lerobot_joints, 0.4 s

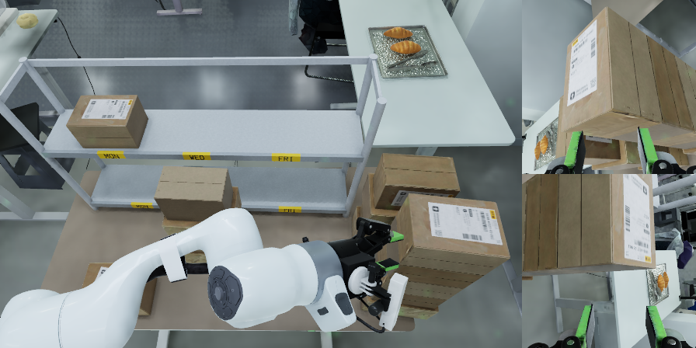R joints -31 -48 -37 -117 33 86 -150, 189 -680 516, 79 35 -51, 56 -8 82, 45. L joints -70 21 -5 -69 20 152 35, 233 -412 514, 34 -82 -46, -70 10 -71, 45. Camera -7 -210 1118, 56 6 -82, 2 -100 -6
{"right_j1.pos": -31.1, "right_j2.pos": -48.1, "right_j3.pos": -36.9, "right_j4.pos": -116.9, "right_j5.pos": 32.6, "right_j6.pos": 85.7, "right_j7.pos": -150.0, "right_grip.pos": 54, "left_j1.pos": -70.3, "left_j2.pos": 20.8, "left_j3.pos": -5.2, "left_j4.pos": -69.1, "left_j5.pos": 20.4, "left_j6.pos": 151.5, "left_j7.pos": 34.8, "left_grip.pos": 55}

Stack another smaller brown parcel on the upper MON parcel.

{"right_j1.pos": -31.6, "right_j2.pos": -48.4, "right_j3.pos": -35.4, "right_j4.pos": -121.4, "right_j5.pos": 33.0, "right_j6.pos": 89.5, "right_j7.pos": -151.3, "right_grip.pos": 55, "left_j1.pos": -68.7, "left_j2.pos": 22.2, "left_j3.pos": -5.2, "left_j4.pos": -70.9, "left_j5.pos": 19.7, "left_j6.pos": 155.1, "left_j7.pos": 35.8, "left_grip.pos": 55}
